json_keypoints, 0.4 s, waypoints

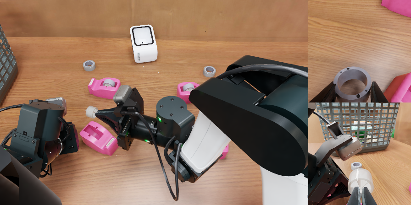R 272 100 129, 31 95 -1, 95 -31 -2, 3. L 277 211 46, 72 10 -68, 17 -98 5, 34. Camera -22 -31 545, 63 1 -78, 2 -100 0
{"right": {"points": [234.6, -14.3, 130.5, 261.3, 103.3, 129.0, 283.3, 96.0, 128.7]}, "left": {"points": [189.9, 199.2, 127.4, 281.6, 184.3, 46.8, 272.2, 237.4, 44.3]}}

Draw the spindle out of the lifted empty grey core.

{"right": {"points": [234.7, -14.3, 130.6, 262.9, 102.8, 129.1, 281.9, 96.5, 128.8]}, "left": {"points": [182.0, 203.3, 111.6, 269.8, 194.8, 26.7, 261.4, 241.7, 26.8]}}
